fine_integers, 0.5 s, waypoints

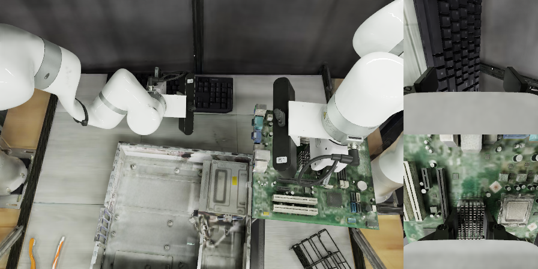R -60 -264 337, 0 0 -100, 100 -7 0, 36. L 260 93 94, 73 -1 -69, 69 -2 73, 88. Camera -312 -37 973, 43 0 -90, 2 -100 1
-6023,-26357,33713,23020,21358,57,3645,26043,9259,9446,17677,17142,7465,8828

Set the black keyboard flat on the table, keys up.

-6005,-26375,33684,23022,21361,55,0,23446,24584,21903,19963,19833,4130,8879
